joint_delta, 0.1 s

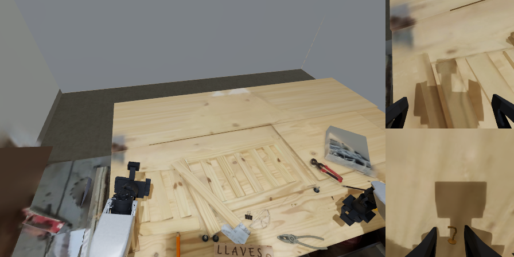R joints -27 -56 47 47 44 39 48, 498 -665 13, 0 -1 -100, 87 50 -1, 30. L joints -6 8 -1 -98 0 41 0, 599 275 138, 79 6 -61, -2 -99 -13, 89. Torso joints -100. Base. Camera 155 60 866, 73 -3 -68, -1 -100 3

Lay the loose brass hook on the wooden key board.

R483504521483498514497499 B500500500
